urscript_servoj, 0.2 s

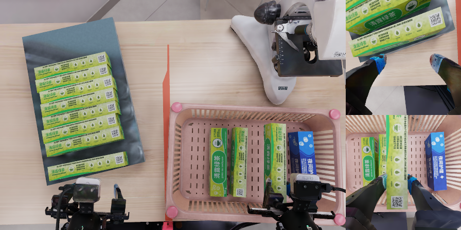R joints -35 25 17 120 29 -5 -53, 204 -252 148, 55 -5 -84, -9 -100 0, 27. L joints 13 -48 39 122 -24 44 49, 207 162 125, 55 6 -83, -12 -98 -15, 79. Camera 292 -18 714, 13 -1 -99, -3 -100 0
servoj([-0.6189, 0.4284, 0.2886, 2.0980, 0.5074, -0.0924, -0.9266]) # right
rq_move(182) # right
servoj([0.2232, -0.8346, 0.6757, 2.1308, -0.4145, 0.7707, 0.8618]) # left
rq_move(37) # left

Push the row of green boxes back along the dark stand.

rq_move(255) # right
servoj([0.3752, -0.6962, 0.5288, 2.0676, -0.4098, 0.7724, 0.7143]) # left
rq_move(34) # left
